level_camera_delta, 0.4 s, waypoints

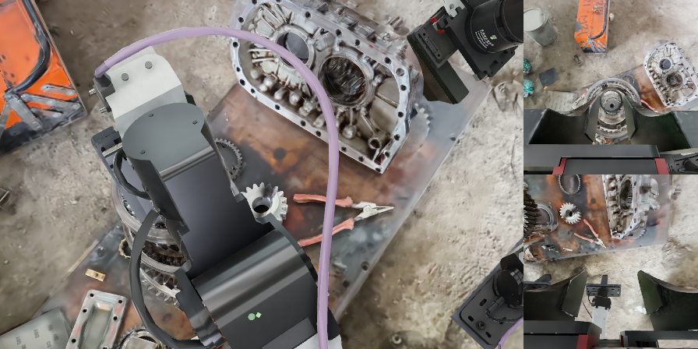R 250 630 414, -34 88 34, 70 0 71, 87. L -109 520 240, -47 47 75, 85 0 53, 40. Camera 1049, 0 92 39, 100 0 0

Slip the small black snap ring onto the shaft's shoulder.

R500500500 L507501493503499501493
